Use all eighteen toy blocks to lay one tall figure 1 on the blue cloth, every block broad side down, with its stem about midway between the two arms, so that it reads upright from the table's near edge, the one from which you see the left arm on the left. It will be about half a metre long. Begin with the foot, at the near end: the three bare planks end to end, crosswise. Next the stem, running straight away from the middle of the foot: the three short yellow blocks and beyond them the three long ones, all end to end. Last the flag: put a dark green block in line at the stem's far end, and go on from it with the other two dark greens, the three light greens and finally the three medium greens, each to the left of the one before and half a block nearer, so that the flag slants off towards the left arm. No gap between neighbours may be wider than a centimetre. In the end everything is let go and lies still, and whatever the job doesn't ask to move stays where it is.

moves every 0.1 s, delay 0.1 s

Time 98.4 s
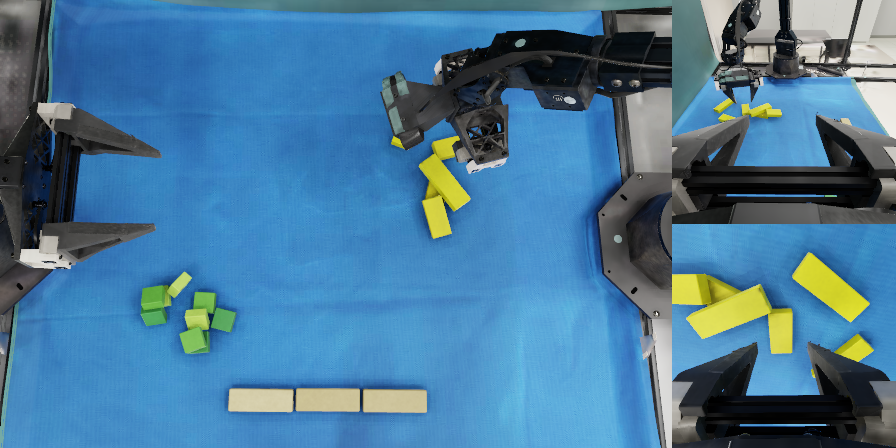C577 R544684329496600503475496597049 L459625287599510500501496400068

R505505498
R505505498
R504504498
R502502499
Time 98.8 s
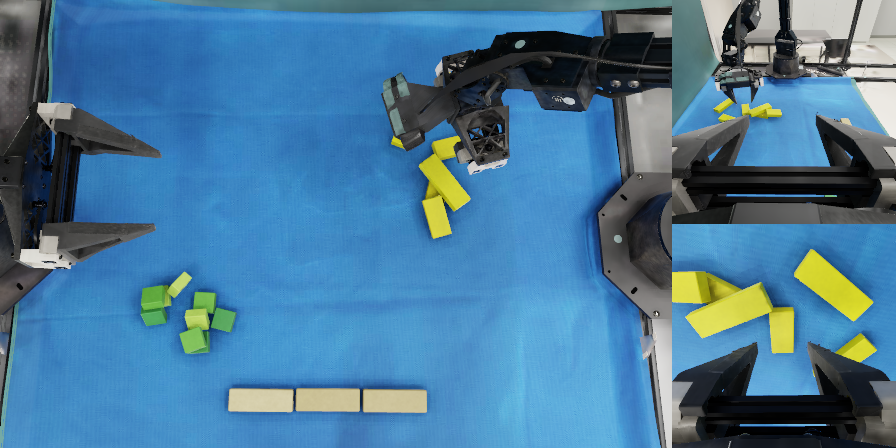C577 R545685329497600502475497597049 L459625287599510500501496400068

hold
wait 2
R501508500499499500500
R501513500
R501512500
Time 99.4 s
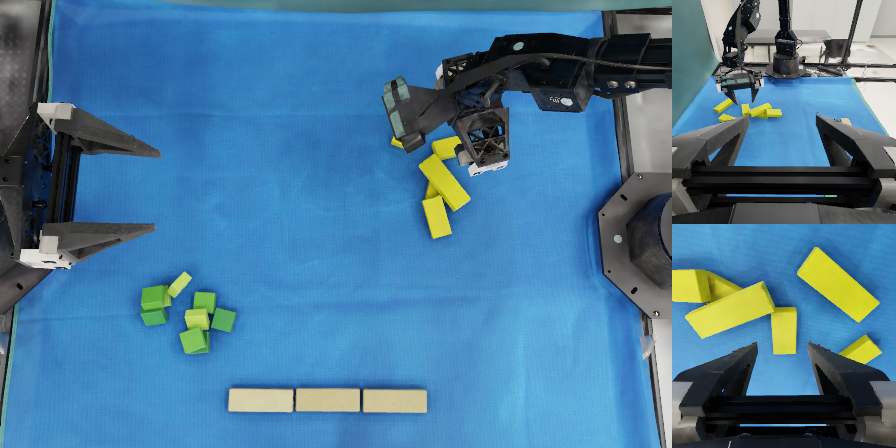C577 R545688328497600501474498597049 L459625287599510500501496400068

R500510500
R500510500
R500510500
R500509500
